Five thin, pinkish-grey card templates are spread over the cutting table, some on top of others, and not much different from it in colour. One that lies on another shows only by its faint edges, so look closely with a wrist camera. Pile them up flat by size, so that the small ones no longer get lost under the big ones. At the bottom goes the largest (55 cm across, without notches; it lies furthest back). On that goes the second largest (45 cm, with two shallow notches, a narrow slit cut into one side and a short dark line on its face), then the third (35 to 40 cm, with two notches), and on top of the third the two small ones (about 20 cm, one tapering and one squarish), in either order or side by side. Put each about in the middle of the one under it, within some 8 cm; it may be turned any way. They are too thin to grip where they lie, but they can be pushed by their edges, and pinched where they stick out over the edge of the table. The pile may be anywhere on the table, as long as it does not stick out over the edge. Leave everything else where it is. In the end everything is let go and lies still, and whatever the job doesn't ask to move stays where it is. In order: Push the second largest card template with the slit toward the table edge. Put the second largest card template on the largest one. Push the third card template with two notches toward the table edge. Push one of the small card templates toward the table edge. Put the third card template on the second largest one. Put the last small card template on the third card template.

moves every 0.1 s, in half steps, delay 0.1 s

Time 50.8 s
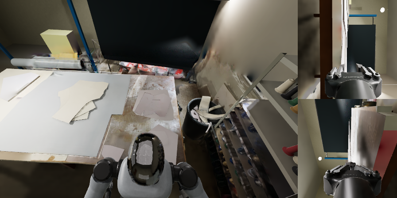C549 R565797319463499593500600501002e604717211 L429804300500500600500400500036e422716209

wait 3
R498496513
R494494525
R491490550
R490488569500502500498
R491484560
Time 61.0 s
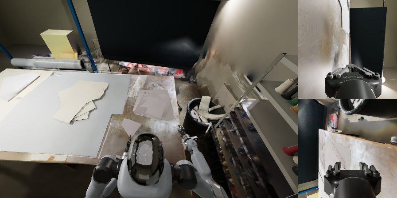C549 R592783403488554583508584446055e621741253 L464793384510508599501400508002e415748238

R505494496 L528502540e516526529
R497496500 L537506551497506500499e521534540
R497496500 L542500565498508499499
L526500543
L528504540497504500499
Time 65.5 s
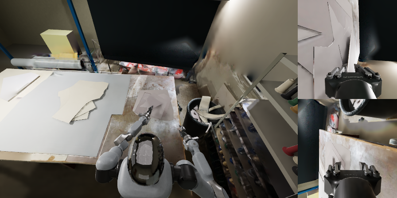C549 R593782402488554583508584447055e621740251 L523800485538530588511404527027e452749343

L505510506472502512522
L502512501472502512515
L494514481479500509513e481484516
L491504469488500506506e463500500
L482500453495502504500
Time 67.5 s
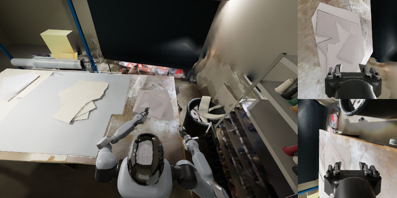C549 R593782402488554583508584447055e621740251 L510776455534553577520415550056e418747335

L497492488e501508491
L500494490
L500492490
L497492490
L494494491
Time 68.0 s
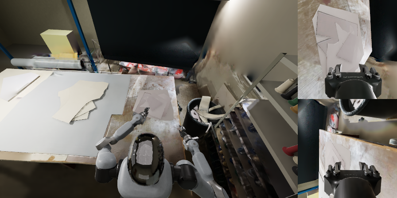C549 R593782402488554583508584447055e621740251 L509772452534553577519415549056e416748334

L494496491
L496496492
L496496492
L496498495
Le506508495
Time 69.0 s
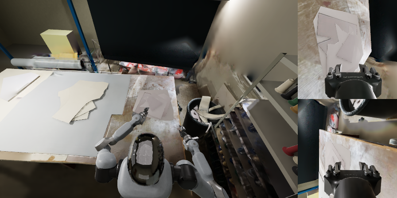C549 R593782402488554583508584447055e621740251 L508770450534553577520415550056e416749332

hold
hold
hold
hold
hold
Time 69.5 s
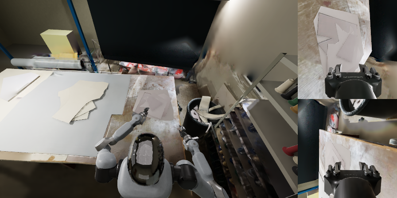C549 R593782402488554583508584447055e621740251 L508771450534553577520416550056e416749332

hold
hold
hold
hold
hold
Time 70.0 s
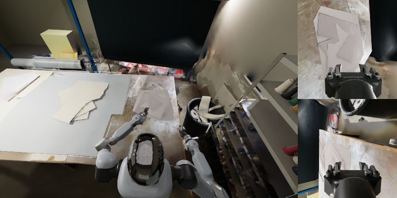C549 R593782402488554583508584447055e621740251 L508771450534553577520416550056e416749332

done
